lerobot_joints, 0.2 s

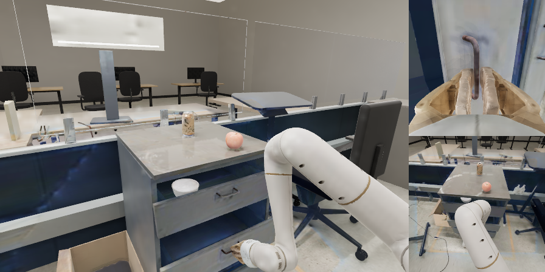R joints 34 53 28 128 -116 76 -103, 600 25 -403, 83 -11 -55, -54 7 -84, 7. Camera 51 634 350, 75 -60 -28, -62 -78 1
{"j1.pos": 34.4, "j2.pos": 53.1, "j3.pos": 28.4, "j4.pos": 127.9, "j5.pos": -116.5, "j6.pos": 76.4, "j7.pos": -103.1, "grip.pos": 4}

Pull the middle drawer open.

{"j1.pos": 34.6, "j2.pos": 52.4, "j3.pos": 30.5, "j4.pos": 129.8, "j5.pos": -114.6, "j6.pos": 77.5, "j7.pos": -102.6, "grip.pos": 0}
